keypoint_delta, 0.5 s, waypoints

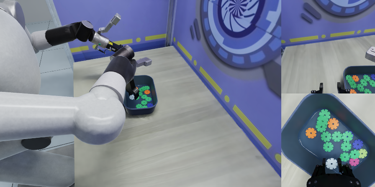R -53 627 611, 12 98 13, 73 0 -69, 32. L -74 518 810, 81 58 8, 10 0 -99, 40. Camera 681, -2 71 70, 100 2 0

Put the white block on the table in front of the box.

R500494501505500497498500503 L500500500500500504500500495
